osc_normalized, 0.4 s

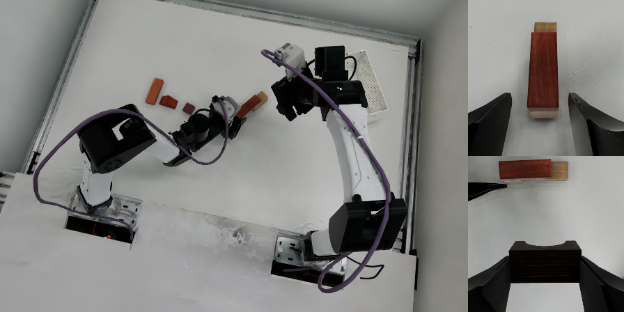R 359 -153 202, 35 49 -80, 80 -60 -2, 59. L 360 -17 56, 80 -56 -22, -57 -82 0, 51. Camera -31 -84 998, 26 5 -96, 21 -98 0

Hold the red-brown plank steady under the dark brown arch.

[0.082, 0.253, -0.085, -0.028, 0.023, 0.042, 0.00, -0.002, 0.003, 0.001, 0.000, 0.000, 0.000, -0.20]
